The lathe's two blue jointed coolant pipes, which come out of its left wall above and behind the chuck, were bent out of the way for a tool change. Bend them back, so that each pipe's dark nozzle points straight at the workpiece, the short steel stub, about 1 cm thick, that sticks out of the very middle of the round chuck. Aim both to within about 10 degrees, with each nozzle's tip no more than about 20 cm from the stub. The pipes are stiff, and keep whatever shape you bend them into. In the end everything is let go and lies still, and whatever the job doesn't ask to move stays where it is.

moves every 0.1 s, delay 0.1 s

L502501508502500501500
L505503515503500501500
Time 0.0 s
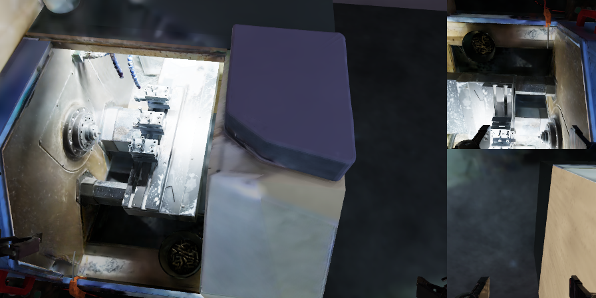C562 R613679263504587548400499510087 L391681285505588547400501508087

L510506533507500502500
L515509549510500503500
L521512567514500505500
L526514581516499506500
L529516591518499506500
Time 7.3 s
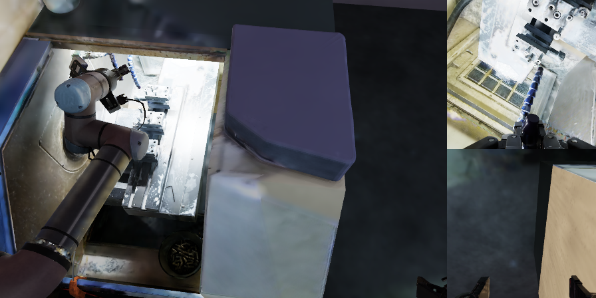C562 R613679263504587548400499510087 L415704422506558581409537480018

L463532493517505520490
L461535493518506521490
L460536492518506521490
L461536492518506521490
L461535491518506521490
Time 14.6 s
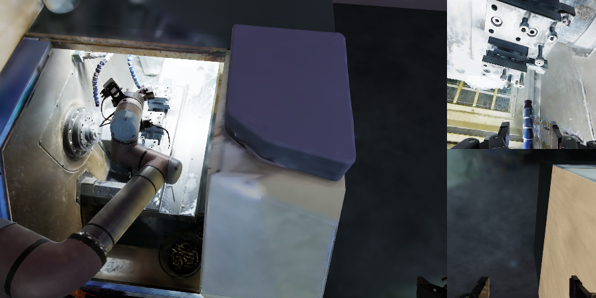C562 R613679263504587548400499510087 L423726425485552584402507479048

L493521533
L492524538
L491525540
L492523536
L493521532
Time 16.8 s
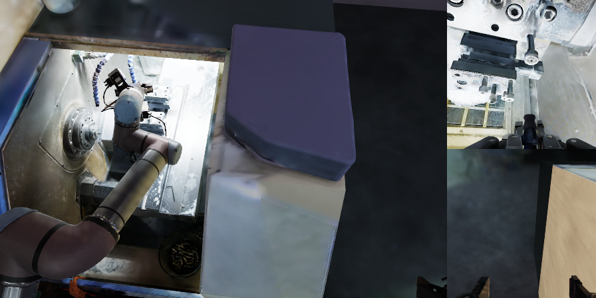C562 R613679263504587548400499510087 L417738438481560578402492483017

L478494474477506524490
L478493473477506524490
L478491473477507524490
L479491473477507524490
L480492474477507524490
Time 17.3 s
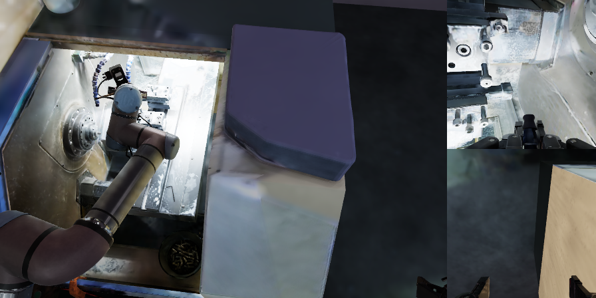C562 R613679263504587548400499510087 L410738431470570565406467493017

L483492477480506521490
L486492480482505519490
L490493484486504514490
L493494488489503511490
L496495492493502507490
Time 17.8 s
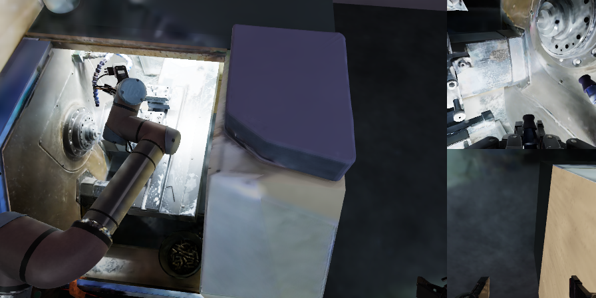C562 R613679263504587548400499510087 L404737425458574552415447507017

L498495495496502504490
L500496497
L501496499
L502496499
L502496499
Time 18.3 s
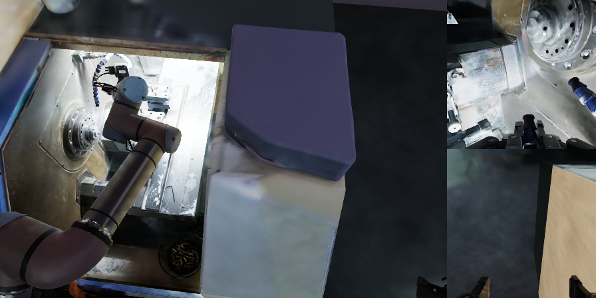C562 R613679263504587548400499510087 L403737424455574550418443511017

L502497499
L502497499
L502497499
L502497500
L501497500
L501498500
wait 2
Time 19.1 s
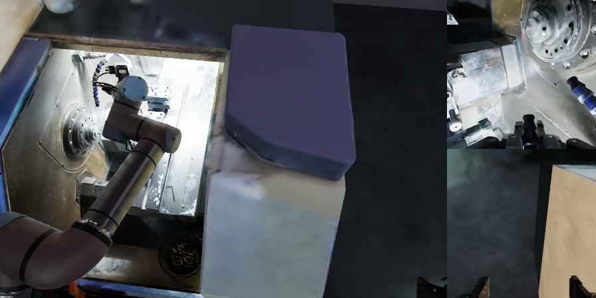C562 R613679263504587548400499510087 L404736423455574550418443511017

hold
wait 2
L499500500500499500531
L500500500500499500531
L500500500500499500531
L500499500500500500531
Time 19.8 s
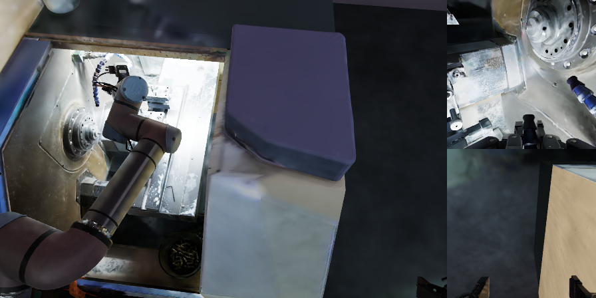C562 R613679263504587548400499510087 L404736423455574550418443511021

L502496497500500500523
L505492494500500500507
L511483484
L515474475
L517467457500500500539
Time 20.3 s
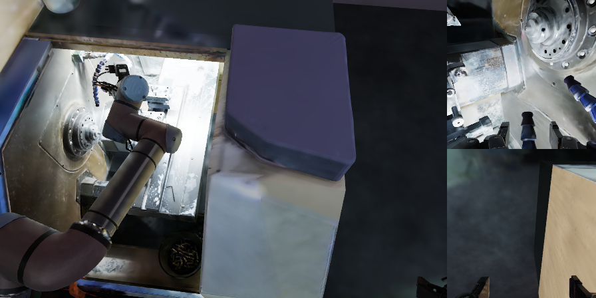C562 R613679263504587548400499510087 L405733421455574550418444510048

L517462441500500500539
L513465436500500500540
L510468435500500500540
L507476447500500500526
L505481458500500500511
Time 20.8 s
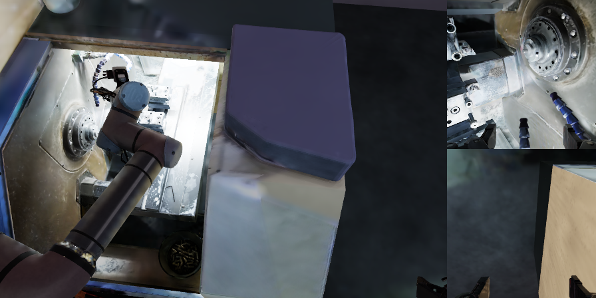C562 R613679263504587548400499510087 L409723406455574550418444510082

L503488473
L502493483
L501497491
L501499495
L500500497
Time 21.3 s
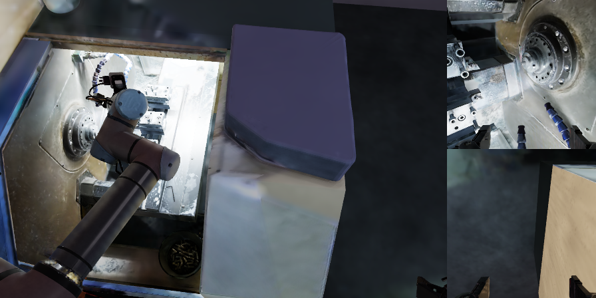C562 R613679263504587548400499510087 L410719398455574550418444510087

hold
hold
hold
hold
hold
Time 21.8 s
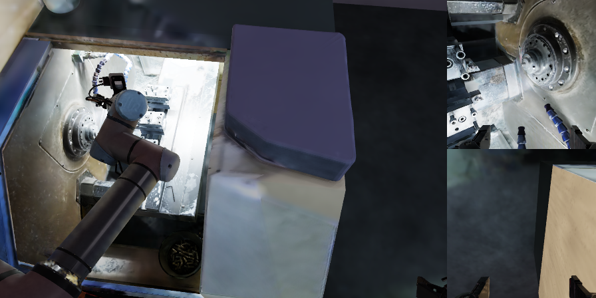C562 R613679263504587548400499510087 L410719397455574550418444510087

hold
hold
hold
hold
hold
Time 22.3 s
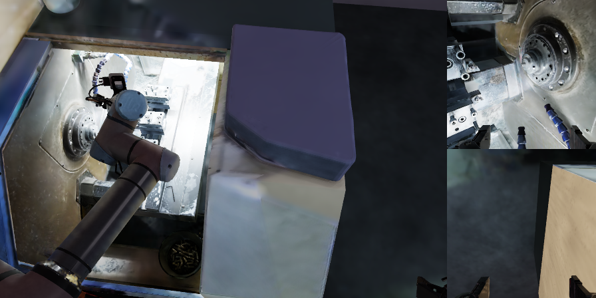C562 R613679263504587548400499510087 L410719397455574550418443510087

hold
hold
hold
hold
hold
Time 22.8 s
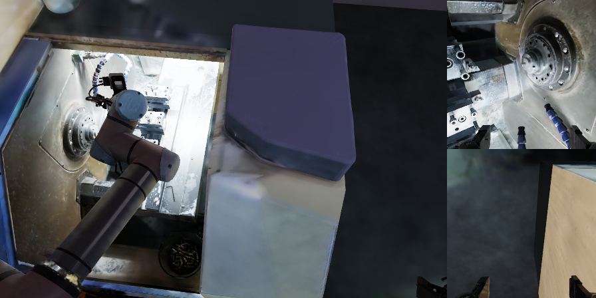C562 R613679263504587548400499510087 L410719397455574550418443510087

done
